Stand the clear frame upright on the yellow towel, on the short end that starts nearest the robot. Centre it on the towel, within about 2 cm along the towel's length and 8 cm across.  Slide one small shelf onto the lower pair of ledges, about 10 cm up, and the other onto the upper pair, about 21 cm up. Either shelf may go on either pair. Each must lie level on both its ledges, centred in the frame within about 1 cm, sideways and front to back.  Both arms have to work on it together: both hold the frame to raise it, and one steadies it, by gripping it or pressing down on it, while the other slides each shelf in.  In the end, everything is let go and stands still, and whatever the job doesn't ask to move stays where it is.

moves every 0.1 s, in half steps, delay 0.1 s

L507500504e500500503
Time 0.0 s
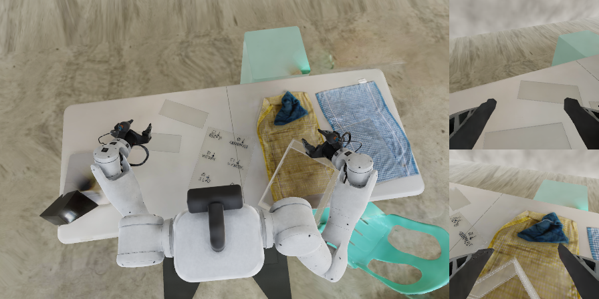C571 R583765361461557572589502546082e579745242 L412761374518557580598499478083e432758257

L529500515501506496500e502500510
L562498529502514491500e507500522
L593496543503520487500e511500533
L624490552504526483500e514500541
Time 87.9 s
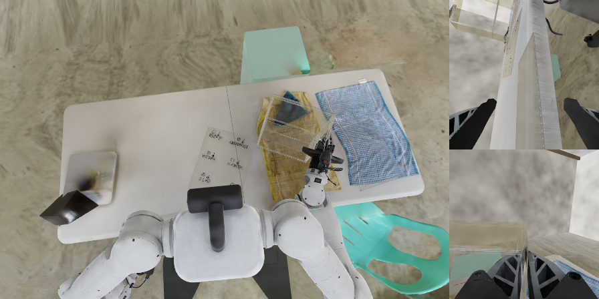C571 R596744357535497594594499465002e585724220 L427817266555523580507594468083e394723220

L492482525
L498494506e500494494
hold
hold
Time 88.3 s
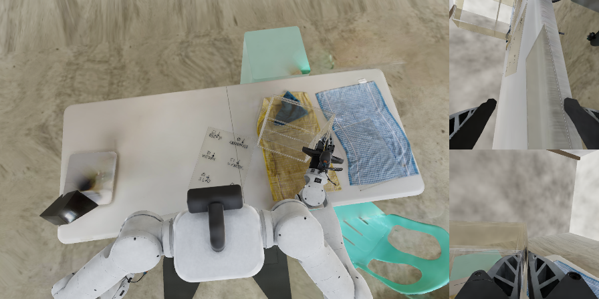C571 R596744357535497594594499465002e585724220 L426815270556523580507594468083e392721220

hold
hold
hold
L501500498500500500460
L501500498500500500460
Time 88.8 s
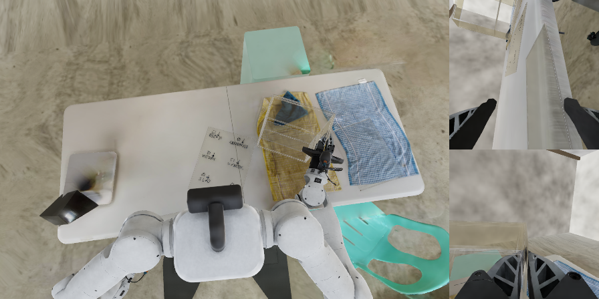C571 R596744357535497594594499465002e585724220 L426815270555523580507594468075e392720220

L500500500500500500460
L500500500500500500460
L500500500500500500464
L500500500500500500482
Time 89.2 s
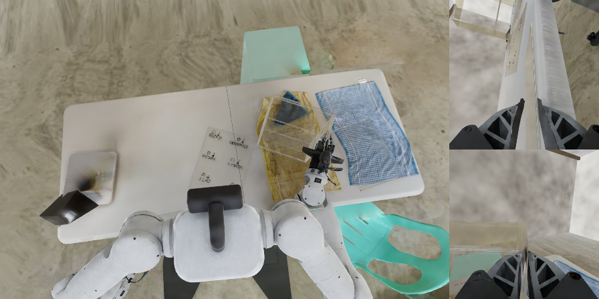C571 R596744357535497594594499465002e585724220 L426815270555523580507594468011e392720220

hold
hold
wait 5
L499458523
L499414544
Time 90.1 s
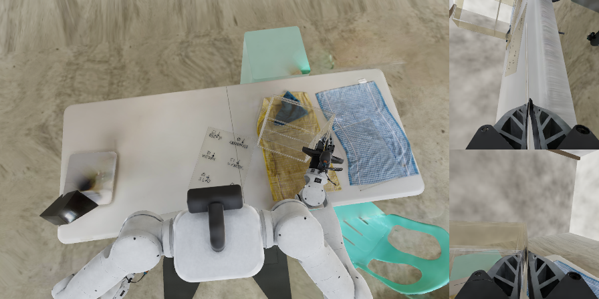C571 R596744357535497594594499465002e585724220 L426813271555524580507594467003e391719221

L504412566
L516430580
L519448579
L519462567
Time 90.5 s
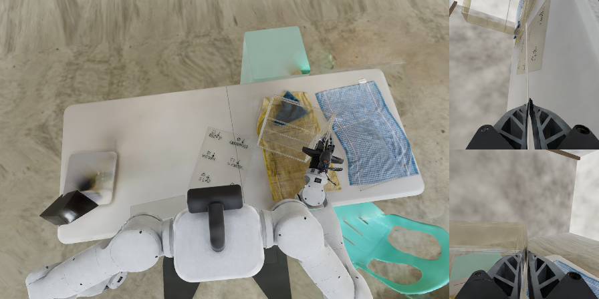C571 R596744357535497594594499465002e585724220 L427798285555524580507594467003e381705227

L517470563
L512480544
L515480544504504501499
L517478557506506502499
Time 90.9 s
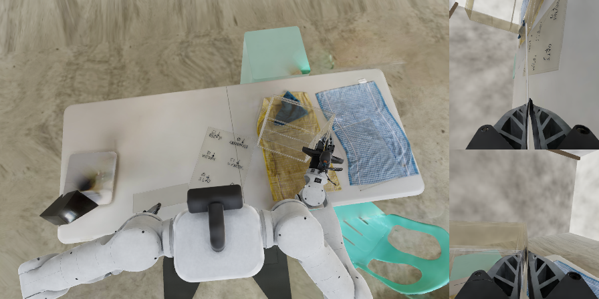C571 R596744357535497594594499465002e585724220 L431793296556524580507594467003e378701233

L520472572506506502499
L512480550504504501499e491494529
L516478548506506502499e492498525
L521478558506508502499
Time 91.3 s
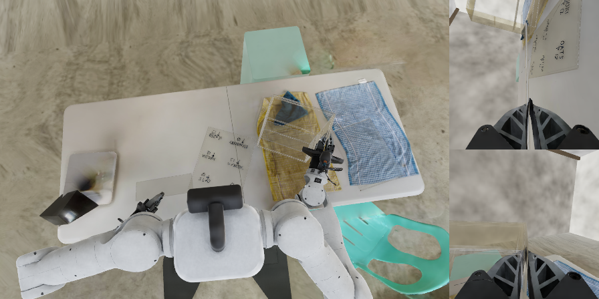C571 R596744357535497594594499465002e585724220 L434790307558523578504595469003e376700238

L524472571507506501499
L515480550504504501499
L519478548506504502499
L527476558506506502499
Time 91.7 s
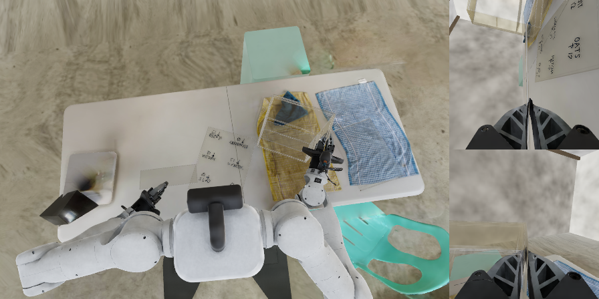C571 R596744357535497594594499465002e585724220 L438786317561522576501596471003e376701240

L531468569507508501499
L521476549507504501499
L527472545509506502499
L539472547507510504499e502518510
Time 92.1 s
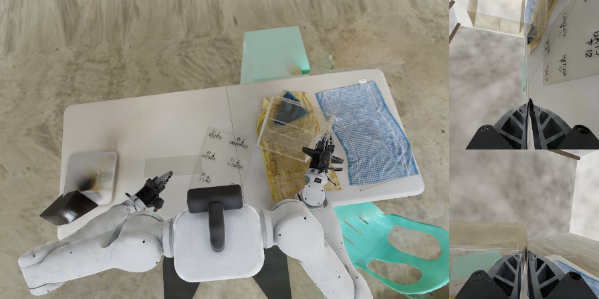C571 R596744357535497594594499465002e585724220 L444783327564521574498597474003e376704240

L545462555509510502499
L531472537507506501499
L540470521507508501499
L556472511507512504499
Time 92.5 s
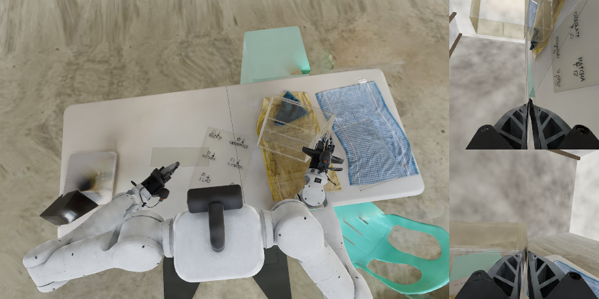C571 R596744357535497594594499465002e585724220 L451778335568520570494597478003e377708241

L566462515510512503499
L543472511507508501499
L545472509506506500499
L559476508506508502499
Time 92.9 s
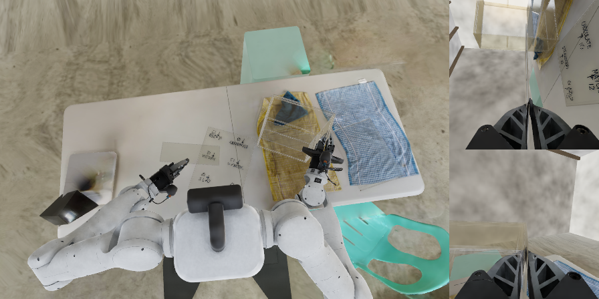C571 R596744357535497594594499465002e585724220 L462773337573519566490598483003e378712242

L570466510509510502499
L546474511507506501499
L547474509506506500499
L560478507504508501499
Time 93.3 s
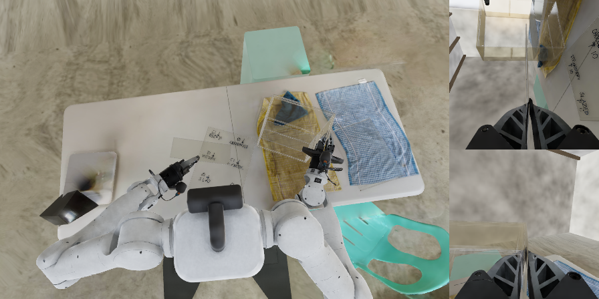C571 R596744357535497594594499465002e585724220 L473768338576518563487598487003e381718242

L573468507507510501499
L549476508506506500499e511526518
L549476508506506500499e511526520
L560480507506508502499
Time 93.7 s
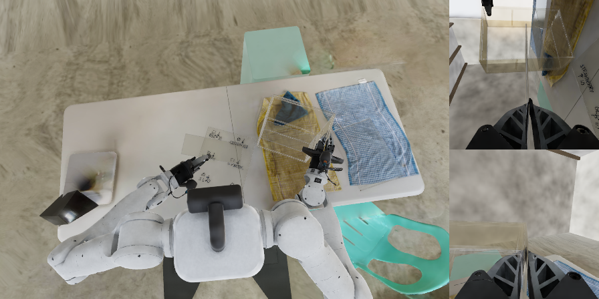C571 R596744357535497594594499465002e585724220 L485765339579518559485598491003e384725244

L573470507507510501499
L550478506506506500499
L550478506506506500499
L564484505506508502499
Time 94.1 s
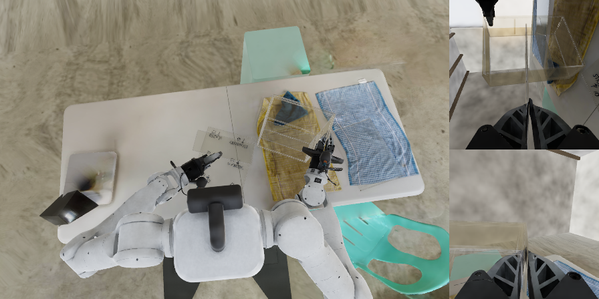C571 R596744357535497594594499465002e585724220 L496762340582517555483598495003e389733248

L574476506507510501499
L551482505506506500499
L550486506504506501499
L563492507505508504499
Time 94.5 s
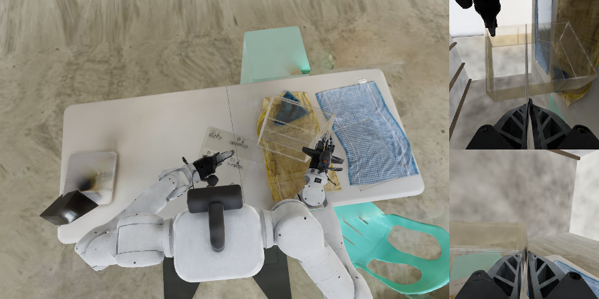C571 R596744357535497594594499465002e585724220 L508759340584517551480598499003e395740252

L574482506507510501499
L550488503506506500499e525520535
L551492502504506501499e524518536
L564496502506510502499
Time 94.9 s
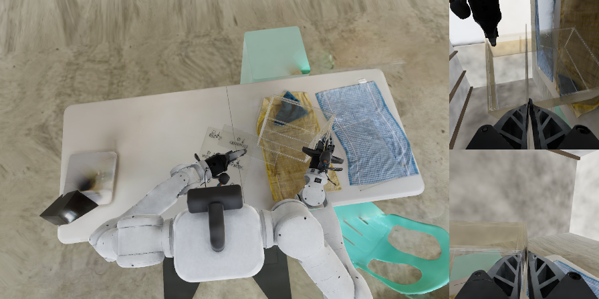C571 R596744357535497594594499465002e585724220 L520758341586517547479598503003e402746259

L577490503507510501499
L550494503504506501499
L551494496
L562500493
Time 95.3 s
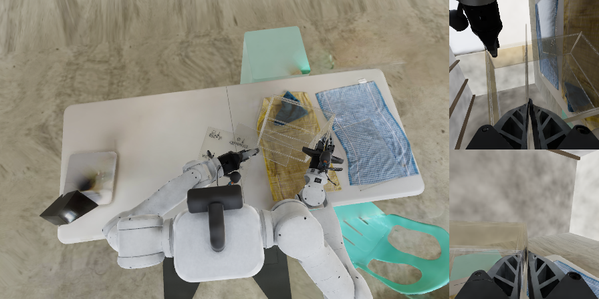C571 R596744357535497594594499465002e585724220 L532757341588517543477597508003e410750265

L573496486
L553496490500502500499
L542496491e526506519
L538498493e523506517
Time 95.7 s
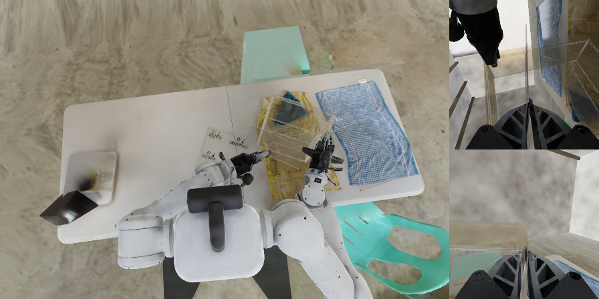C571 R596744357535497594594499465002e585724220 L543757339589518543477597507003e419754268

L536498489
L531498492
L524500494
L520500496
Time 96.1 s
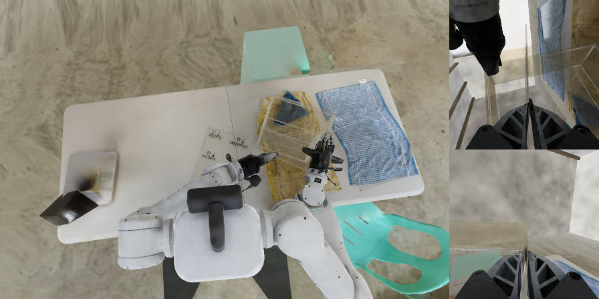C571 R596744357535497594594499465002e585724220 L550757337589518543477597508003e423755270

L517500496
L514500496
L513500498
L513500498
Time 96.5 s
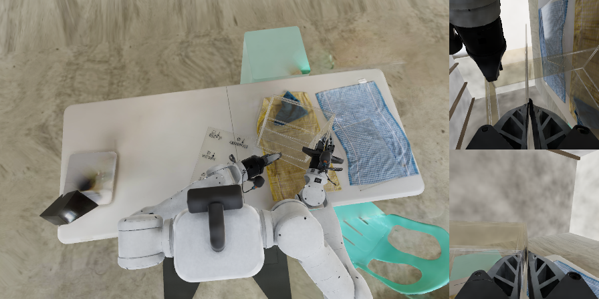C571 R596744357535497594594499465002e585724220 L553757336589518542477597508003e425756270

L513500498
L507500498
hold
hold
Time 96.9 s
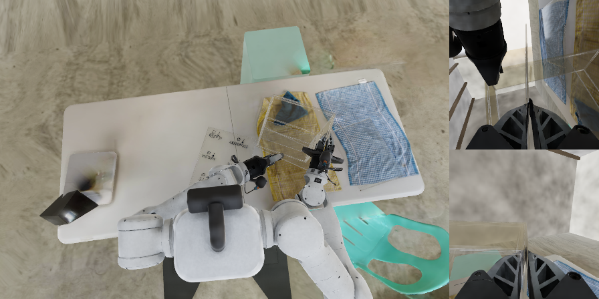C571 R596744357535497594594499465002e585724220 L555757336589518542477597508003e427756270

hold
L503498503
L505496504501498498499
L507496516
L512498526
L516498543
L518496553
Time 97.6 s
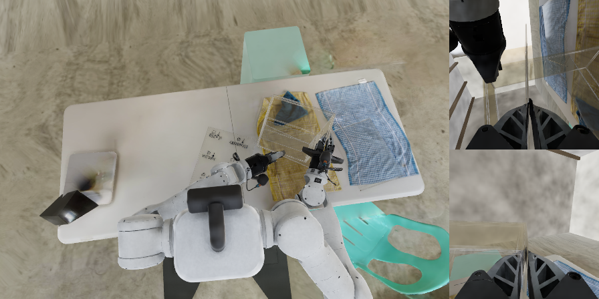C571 R596744357535497594594499465002e585724220 L556757339589517543477597508003e429756272

L520494562
L524494568
L524494571
L522494566
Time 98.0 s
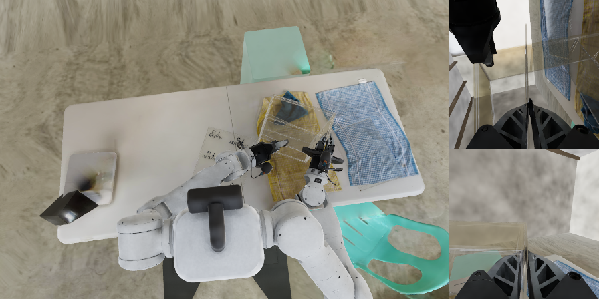C571 R596744357535497594594499465002e585724220 L561757352589517543477597508003e436755280

L513492543e516486537
L509508529498498490499e509492521
L510524525496500483499
L508534525493500486499
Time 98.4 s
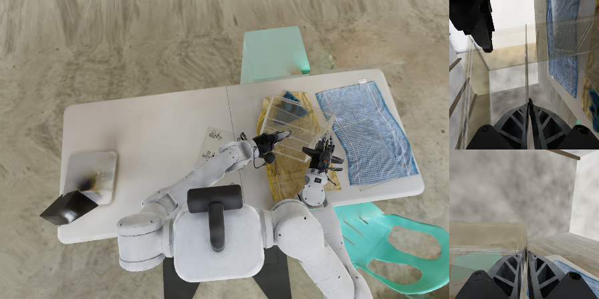C571 R596744357535497594594499465002e585724220 L564756360589514544481598508003e440753286

L503516515495500493499
L501512508497500492499
L500514503498500487499
L499522502495498490499
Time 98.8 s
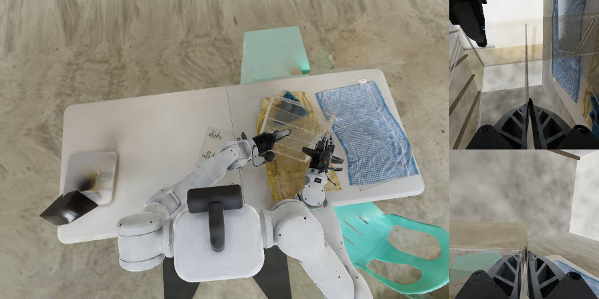C571 R596744357535497594594499465002e585724220 L565761363590508543489599505003e442753286

L500518500494500492499
L499512502495500490499
L497512503497498492499
L499514502497500492499
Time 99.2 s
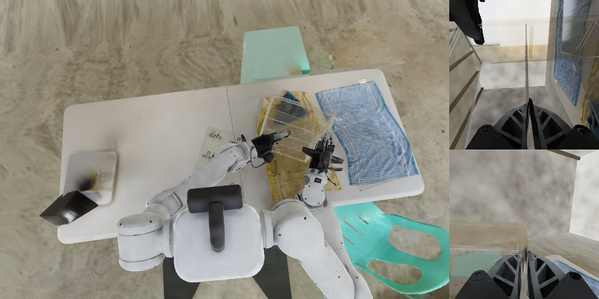C571 R596744357535497594594499465002e585724220 L565765363590503543496600502003e443754285

L499512502497500492499
L499508502
hold
hold
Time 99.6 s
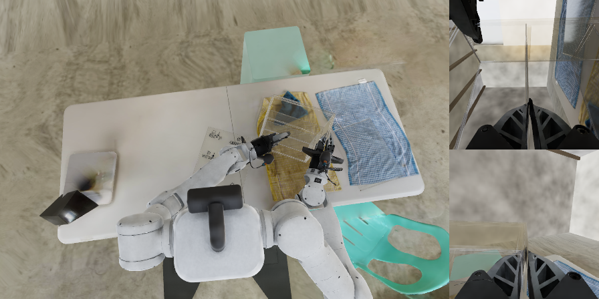C571 R596744357535497594594499465002e585724220 L565767363590500543500600500003e444754285

hold
L499498502500500500540
L497500500500500500540
L488500495500500500528
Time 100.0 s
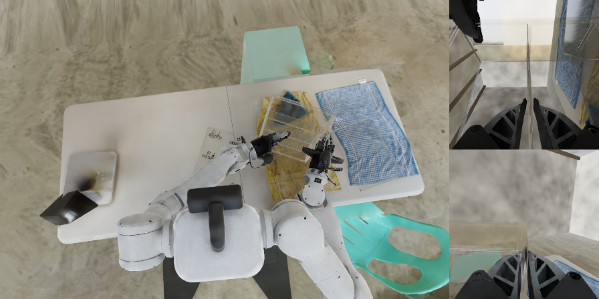C571 R596744357535497594594499465002e585724220 L565767363590500543500600500013e444754285

L477500490500500500508
L456504481
L440506472
L443508475
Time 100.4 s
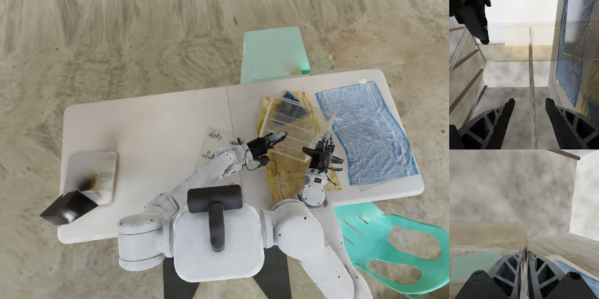C571 R596744357535497594594499465002e585724220 L559766360590499543501600501041e439755282

L450508478
L459504480
L463506484
L472504487
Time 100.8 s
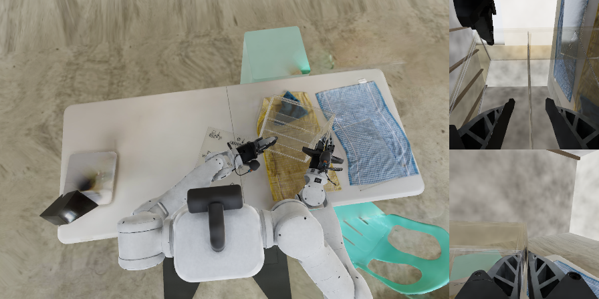C571 R596744357535497594594499465002e585724220 L550766356590500543500600500041e430755277

L477504490
L481502492e477494499
L484502494e479494500
L488502492
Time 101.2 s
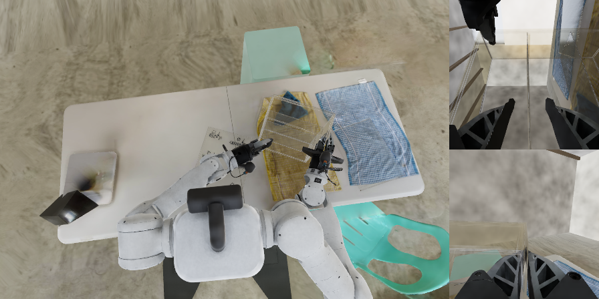C571 R596744357535497594594499465002e585724220 L545767354590500543500600500041e426755275

L488500492
L488502492
L488502492
L491502495
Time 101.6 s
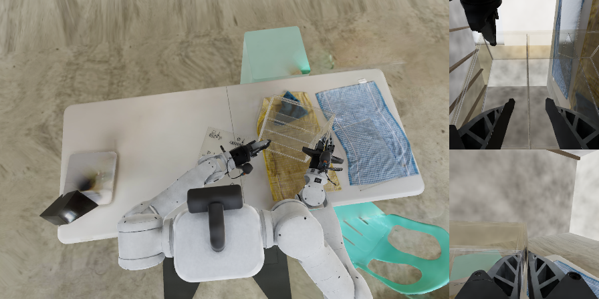C571 R596744357535497594594499465002e585724220 L544766353590500543500600500041e424754274

L496502499
hold
hold
R498502499500500500539
R500502497500500500539
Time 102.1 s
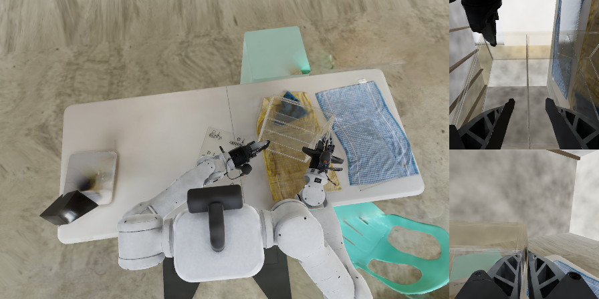C571 R596744357535497594594498465008e585723219 L543767352590500543500600500041e423754274

R496492489503500500527
R491490479504500498508
R484488463
R483490456
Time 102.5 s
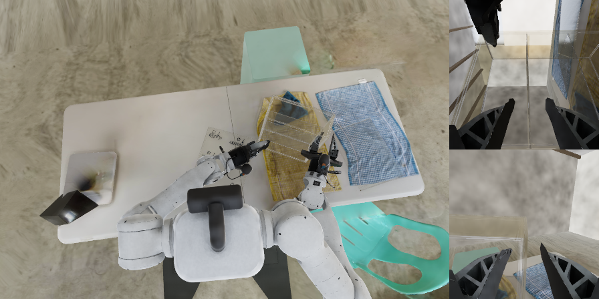C571 R595745353535498594594498465040e584722217 L543767352590500543500600500041e423754274

R483492459
R490490478
R492490482
R490486481
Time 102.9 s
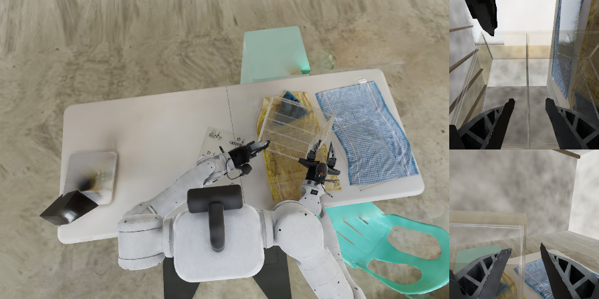C571 R592746346535498594594498465040e580717212 L543767352590500543500600500041e423754274

R491490479e476492479
R493488484e474496481
R495488488
R494486492
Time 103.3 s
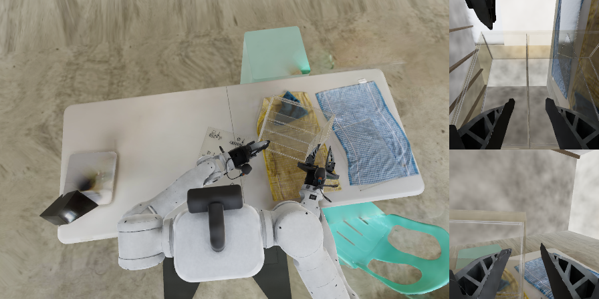C571 R591746342535498594594498465040e577716208 L543767352590500543500600500041e423754274

R494488492
R494488492
R495488493e479500487
R495486493e476502488
